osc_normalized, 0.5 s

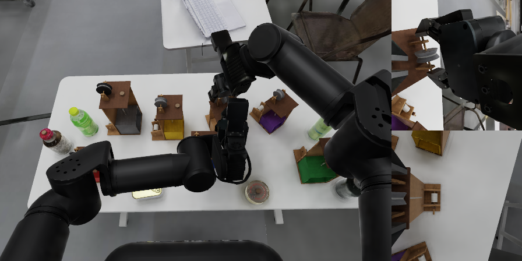R 586 -90 208, 23 7 -97, 28 -96 0, 62. L 519 -104 212, 88 -6 -47, -7 -100 0, 13. Camera 147 -11 875, 43 2 -90, 0 -100 -2

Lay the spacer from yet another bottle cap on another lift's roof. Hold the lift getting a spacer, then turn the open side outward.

[0.002, 0.003, -0.001, 0.005, 0.001, -0.005, 0.60, 0.060, -0.002, -0.050, 0.000, 0.000, 0.000, 1.00]
